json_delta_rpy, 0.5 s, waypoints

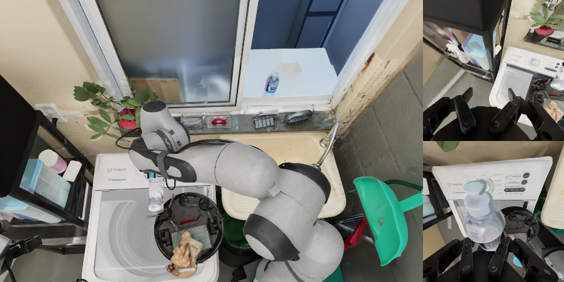R 483 -20 442, -18 20 -96, -32 -94 -14, 59. L 348 390 591, 46 0 -89, 0 -100 0, 88. Camera 51 -84 1406, 45 -17 -88, -35 -93 0

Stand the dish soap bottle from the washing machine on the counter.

{"right": {"position": {"x": 29.4, "y": -207.4, "z": 50.8}, "rotation": {"roll": -0.4, "pitch": -11.9, "yaw": -4.4}, "grip": 0.21}}
